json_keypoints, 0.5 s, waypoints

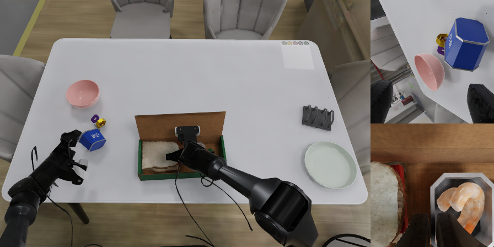R 337 -29 65, 38 2 -92, 5 -100 0, 4. L 341 336 158, 84 -15 -52, -41 44 -80, 67. Camera -3 -5 896, 49 -1 -87, -1 -100 1
{"right": {"points": [291.5, -31.2, 175.4, 336.8, -16.9, 64.6, 338.1, -40.8, 64.6]}, "left": {"points": [240.4, 353.6, 219.9, 323.4, 354.8, 122.9, 359.4, 316.4, 192.5]}}

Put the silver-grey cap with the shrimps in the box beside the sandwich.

{"right": {"points": [291.2, -31.0, 158.1, 335.1, -18.8, 46.6, 335.9, -38.8, 46.6]}, "left": {"points": [240.3, 353.4, 220.2, 323.2, 354.8, 122.9, 359.7, 316.7, 193.0]}}
